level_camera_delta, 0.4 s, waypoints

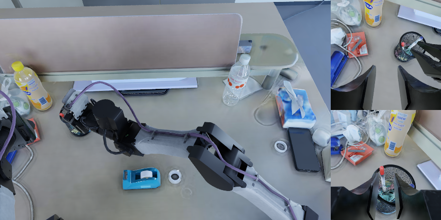R -299 632 421, -90 3 44, 43 -17 89, 25. L -375 554 328, -19 41 89, 95 -15 27, 36. Camera 762, 0 82 57, 100 0 0

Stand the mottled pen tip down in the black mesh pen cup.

R568432495489500475511 L500500500500500500499
